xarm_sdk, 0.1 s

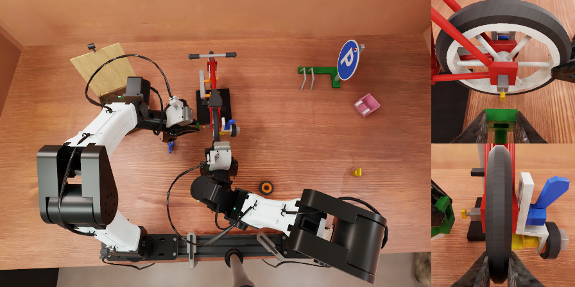R 281 31 111, 96 6 -26, 5 -100 -3, 15. L 337 95 119, 5 -85 -52, -100 -5 -1, 22. Camera 60 23 786, 32 2 -95, -1 -100 -2
right.set_servo_cartesian([281.4, 31.4, 110.9, -172.3, -74.9, -4.6])
right.set_gripper_position(139)
left.set_servo_cartesian([336.6, 95.5, 119.4, -178.6, -58.4, -88.6])
left.set_gripper_position(200)

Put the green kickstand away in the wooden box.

right.set_servo_cartesian([281.6, 31.3, 110.9, -172.2, -74.8, -4.8])
right.set_gripper_position(462)
left.set_servo_cartesian([356.0, 133.5, 127.8, -182.3, -51.8, -76.2])
left.set_gripper_position(106)
